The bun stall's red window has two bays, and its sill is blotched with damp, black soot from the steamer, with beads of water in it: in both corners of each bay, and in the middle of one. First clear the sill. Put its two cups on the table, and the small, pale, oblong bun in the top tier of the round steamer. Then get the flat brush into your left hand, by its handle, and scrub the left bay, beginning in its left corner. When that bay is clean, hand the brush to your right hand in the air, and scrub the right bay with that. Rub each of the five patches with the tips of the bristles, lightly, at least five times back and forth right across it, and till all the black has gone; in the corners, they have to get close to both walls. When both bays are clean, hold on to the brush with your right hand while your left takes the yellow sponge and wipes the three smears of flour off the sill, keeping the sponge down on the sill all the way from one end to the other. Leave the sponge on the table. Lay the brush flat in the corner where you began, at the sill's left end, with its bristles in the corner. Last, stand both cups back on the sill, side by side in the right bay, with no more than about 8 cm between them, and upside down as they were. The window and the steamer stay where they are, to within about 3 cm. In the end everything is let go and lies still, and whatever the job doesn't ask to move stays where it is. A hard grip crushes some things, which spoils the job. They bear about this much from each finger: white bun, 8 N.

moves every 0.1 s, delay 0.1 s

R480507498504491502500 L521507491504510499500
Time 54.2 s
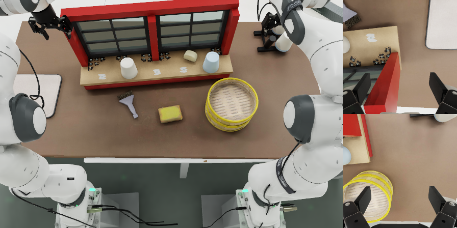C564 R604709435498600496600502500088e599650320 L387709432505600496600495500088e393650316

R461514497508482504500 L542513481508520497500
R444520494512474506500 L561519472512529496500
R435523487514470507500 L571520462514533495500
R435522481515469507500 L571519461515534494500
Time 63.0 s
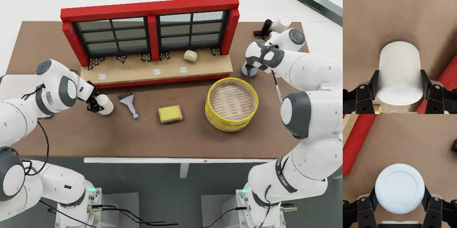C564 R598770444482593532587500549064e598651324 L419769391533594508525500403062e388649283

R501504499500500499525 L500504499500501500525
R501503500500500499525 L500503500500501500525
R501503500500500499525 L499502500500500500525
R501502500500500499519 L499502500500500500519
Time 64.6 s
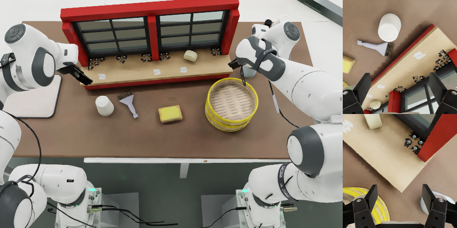C564 R567743432465588534566497575071e596646300 L413721398523595521573497432087e394654264

R440480495506482504492 L486489497497490506500
R442487512505483504500 L487499495497494506500
R444496532504485504493 L487500495497495506500
R445504547503486504500 L487500495497495506500
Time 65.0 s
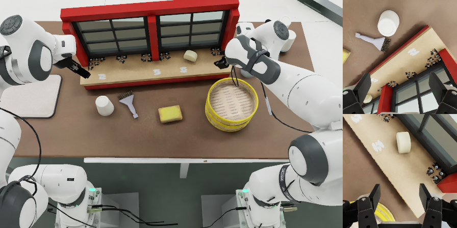C564 R549736430456584532550493586063e596646299 L412716399520595522579498438087e396654264

R451518550502489503500 L491499496498496504500
R455528547501492502500 L494497497499498503500
R461536538500496501500 L497497498
R465538529 L499498499
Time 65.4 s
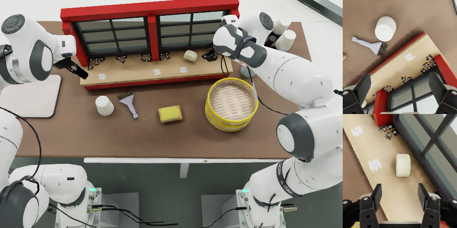C564 R536741442451582529540492591059e592649314 L409716398515597521581500441087e397654264

R475525518
R484512511
R492499506
R496493503
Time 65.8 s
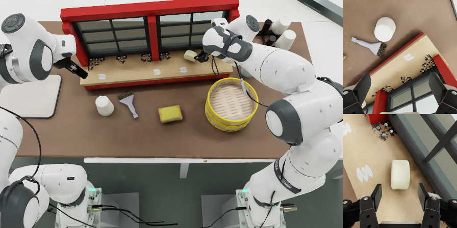C564 R529751448451583528539492592059e588652325 L409716398515597521581500441087e398654264

R497492502
R497494500
R498496499
R499497499
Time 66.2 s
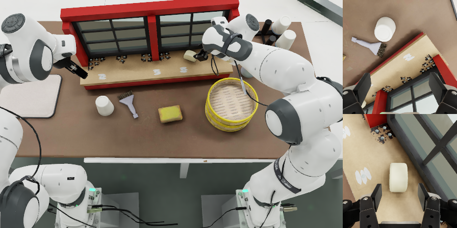C564 R528749449450582528539492592059e588652325 L409716398515597521581500441087e398654264

R500498499
R501498499
R501499499
R501499498
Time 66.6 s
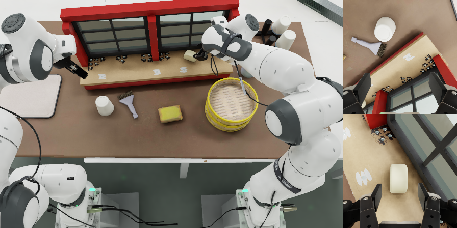C564 R528749449450582529539492592059e588652325 L409716398515597521581500441087e398654264

R501500498
R501501498
R501501498
R501501498
R501501498
R501501498
R501501498
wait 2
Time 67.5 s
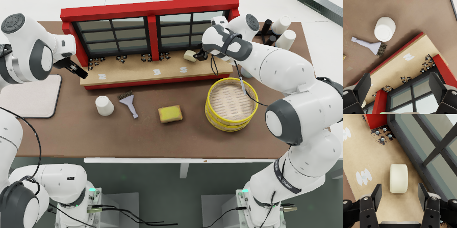C564 R528749448450582529539492592059e588652325 L409716398515597521581500441087e398654264

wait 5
R494510504
R488520507
R483528510
R479535514
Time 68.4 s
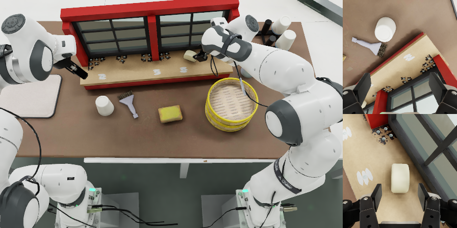C564 R527750448450582529539492592059e587652325 L409716398515597521581500441087e397654264

R479535516
R479532518
R483521517
R487511516
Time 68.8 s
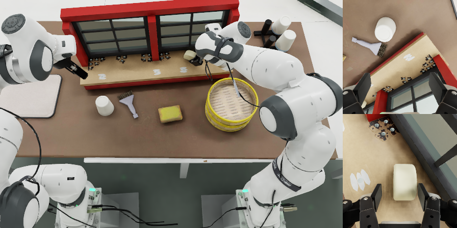C564 R524759449451582529539492592059e585655330 L409716398515597521581500441087e397654264

R490505514
R492501512
R492501511501500502478
R493502510501500502478
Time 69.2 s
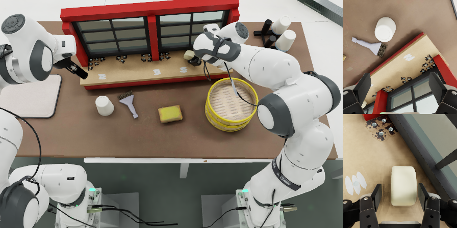C564 R523761450451582529540492591059e584656332 L409716398515597521581500441087e397654264

R494503509500499501471
R496504508500500500487
R498504505500500500492
R500502503
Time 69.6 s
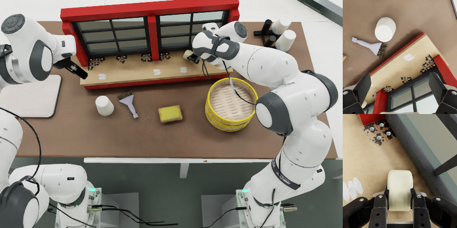C564 R521761452450582529539491592030e584657334 L409716398515597521581500441087e397654264

hold
R502499499
R503482498
R503466497
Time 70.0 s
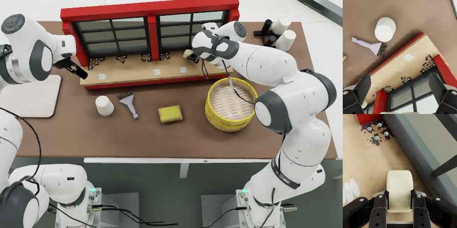C564 R520762453450581529540492591029e584657335 L409716398515597521581500441087e397654264

R512460482500497500500
R523460466498495499500
R539470445497493499500
R551480429498491498500
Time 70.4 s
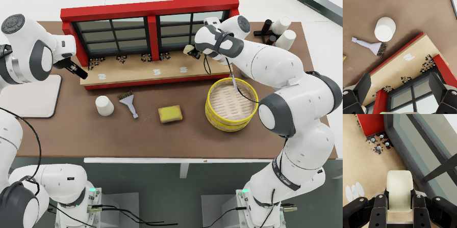C564 R522752452448580529537491592029e586655330 L409716398515597521581500441087e397654264

R558487417498490498500
R558489412498489499500
R557489410498489500500
R555488411499490500500
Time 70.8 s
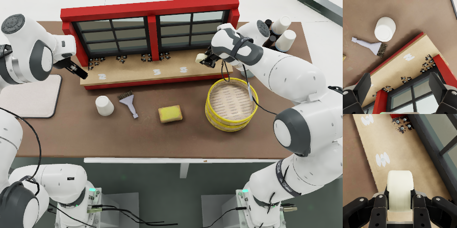C564 R536749435447582523527491596030e592649314 L409716398515597521581500441087e397654264

R553488412499490501500
R552488413499490501500
R553489413499490501500
R554490414500489500500
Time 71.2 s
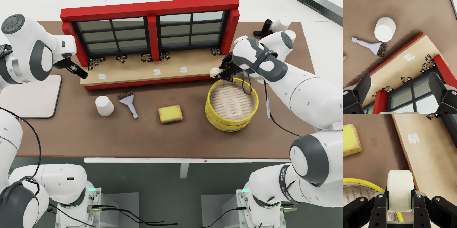C564 R550746414445582516516491598030e597646294 L409716398515597521581500441087e397654264

R546499424500491500500
R537508435500492500500
R523524453500495500500
R512537468499497500500
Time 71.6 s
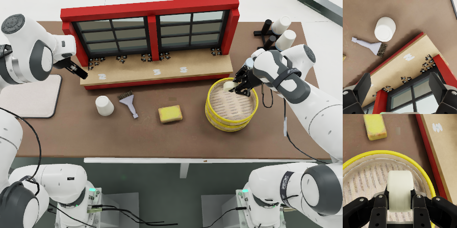C564 R563745396443581512508490599030e601648277 L409716398515597521581500441087e397654264

R506539479
R503536487
R499524491
R497514494
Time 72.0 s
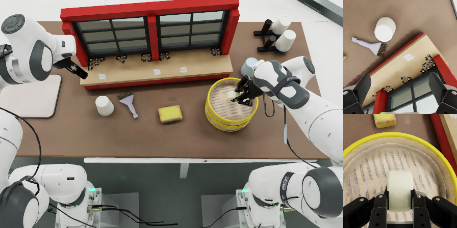C564 R566755391444582511505491599030e602649276 L409716398515597521581500441087e397654264

R496507495
R496503495
R496501495
R496501494
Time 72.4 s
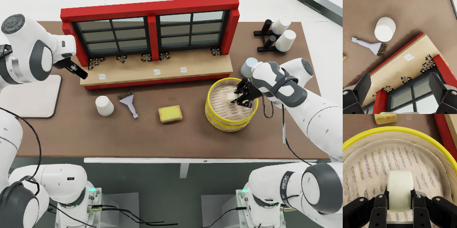C564 R566757391444582510505491599030e602648278 L409716398515597521581500441087e397654264

R497501494
R498501495
R499500496
R500499498
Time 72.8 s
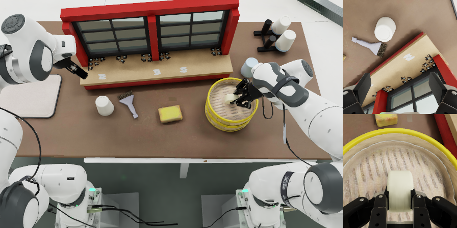C564 R565758390443581510506492600030e603648278 L409716398515597521581500441087e397654264

R500498498
R500497499
R500497499
R500498499
R500498499
hold
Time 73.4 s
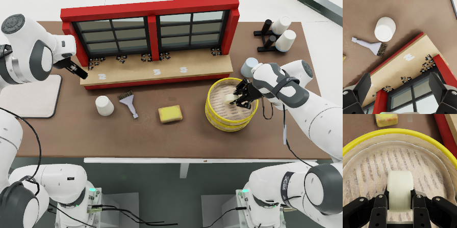C564 R565758390443581510506492599030e603648278 L409716398515597521581500441087e397654264

hold
hold
hold
hold
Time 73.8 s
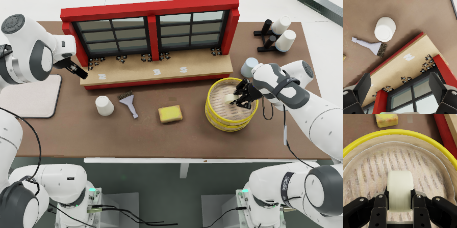C564 R565757389443581510506491599030e603648277 L409716398515597521581500441087e397654264

R500505500
R500510500
R500509500
R500508501
R500505502500499499523
R499504503500499499523
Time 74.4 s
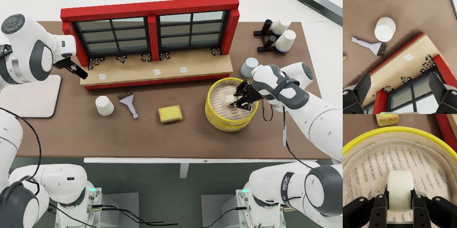C564 R565759389443581511506491599030e603648277 L409716398515597521581500441087e397654264

R499504503500499499522
R499504503500499499509
R510488501
R522472499
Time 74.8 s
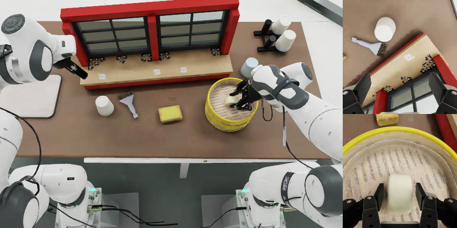C564 R565759389443581511506491599053e603649276 L409716398515597521581500441087e397654264

R528459497500498499500
R531449494500497499500
R509457492503491496500
R487470490505485493500
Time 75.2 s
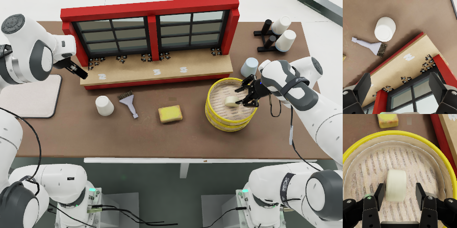C564 R570750390442581511502489599053e604650273 L409716398515597521581500441087e397654264

R462487489508477489500
R445498489510471487500
R438504492512468486500
R437506496513468486500
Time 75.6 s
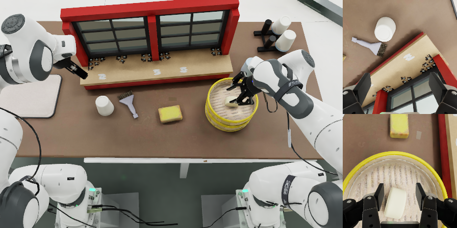C564 R557744387445584506480480596053e604651270 L409716398515597521581500441087e397654264

R438508500513468486500
R438510504513467486500
R437511506513467486500
R436511507513467486500
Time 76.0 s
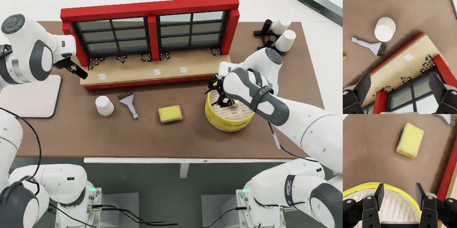C564 R536745384454589503447470580053e604649275 L409716398515597521581500441087e397654264

R434511507513467486500
R433510508513467486500
R432509508513467486500
R431509508513467487500
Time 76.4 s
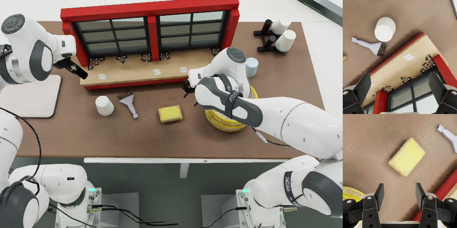C564 R516748383465594503421469553053e598647285 L409716398515597521581500441087e397654264

R429509508513467488500
R429510509513467488500
R428510509513468488500
R427510509513468488500
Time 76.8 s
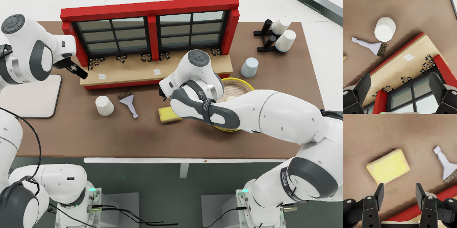C564 R496749383475597507405475518053e590647297 L409716398515597521581500441087e397654264

R426510509513468488500
R425510510513468488500
R427511510512469488500
R429512511512470488500
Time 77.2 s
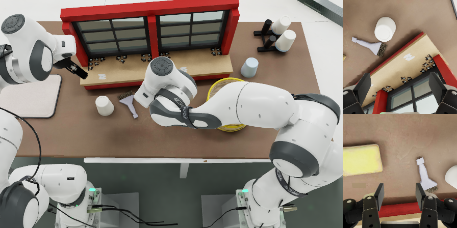C564 R474751382483597514403486482053e579650310 L409716398515597521581500441087e397654264

R441520514510475490500
R452527517508481491500
R470539522505489493500
R482546525503494495500
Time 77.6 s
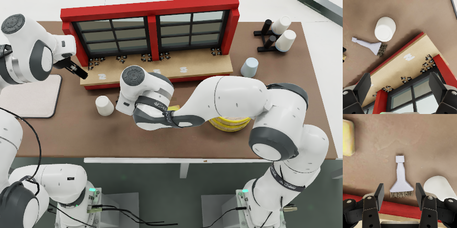C564 R456757382486597520410496457053e569656321 L409716398515597521581500441087e397654264

R491535523502498497500
R494521520
R496507516503500499500
R498499513503500499500
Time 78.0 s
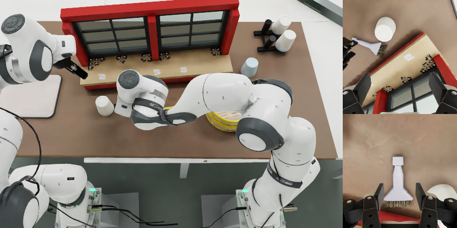C564 R454767385488598518411498454053e563661327 L409716398515597521581500441087e397654264

R499497512503500499500
R500498512503500498500
R501500510503500498500
R501502507
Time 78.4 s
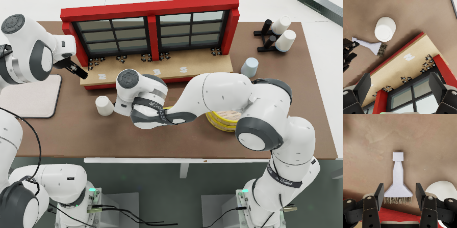C564 R453766387488597520412499453053e563661328 L409716398515597521581500441087e397654264

R501503503
R500503501
hold
hold
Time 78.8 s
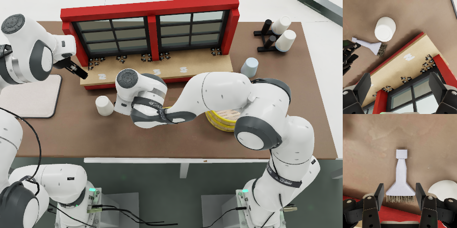C564 R453767389489597521412500453053e563662328 L409716398515597521581500441087e397654264

hold
hold
hold
hold
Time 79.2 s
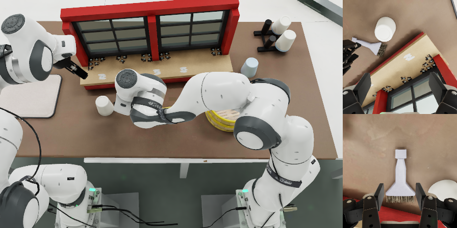C564 R453767389489597521411500453053e562662328 L409716398515597521581500441087e397654264

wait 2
R499511503
R498522505
R496532507
R493538508
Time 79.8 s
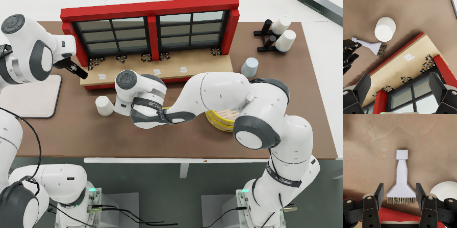C564 R454770389490597522411502454053e562663329 L409716398515597521581500441087e397654264

R491536508
R490531508
R491519506
R492509504
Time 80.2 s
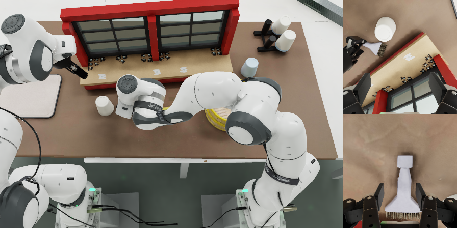C564 R453780391491597521411502454053e558667333 L409716398515597521581500441087e397654264

R493501503
R494498502
R496499501
hold
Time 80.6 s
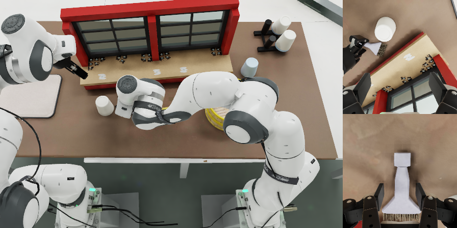C564 R452781392490597521411501454053e557668334 L409716398515597521581500441087e397654264

R500502500499500501460
R501502500499500500460
R501502499499500500460
R501502499499500500466
